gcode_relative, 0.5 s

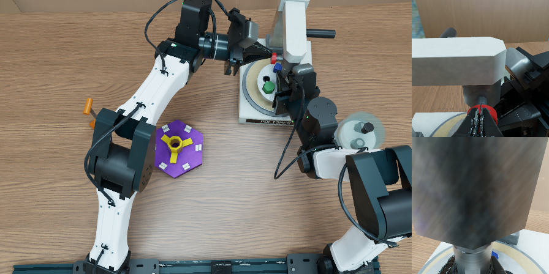R 454 -163 137, 96 23 -15, 24 -97 0, 18. L 458 -105 226, -9 -99 -15, -100 9 -4, 0. Camera 26 45 903, 33 -1 -94, -3 -100 1

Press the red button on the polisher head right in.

T1 G91 G1 X1.9 Y0.6 Z22.5 A0.0 B-0.2 C-0.1 S0.0
T2 G91 G1 X-0.5 Y0.1 Z-0.5
